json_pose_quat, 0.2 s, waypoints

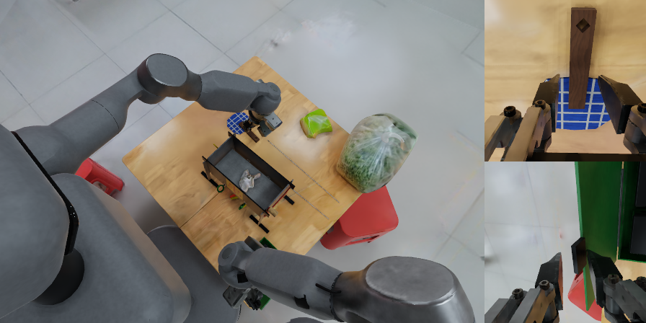R 248 -267 173, 19 -40 -90, -3 91 -41, 26. L 594 229 36, 1 21 -98, -100 4 0, 36. Camera 171 -177 1111, 26 28 -93, 73 -68 0
{"right": {"position": [0.248, -0.267, 0.173], "rotation": [0.090, -0.035, 0.973, -0.208], "gripper": 0.026}, "left": {"position": [0.594, 0.229, 0.036], "rotation": [0.077, -0.690, 0.716, 0.071], "gripper": 0.036}}

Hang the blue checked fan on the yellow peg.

{"right": {"position": [0.249, -0.267, 0.172], "gripper": 0.027}, "left": {"position": [0.594, 0.229, 0.026]}}
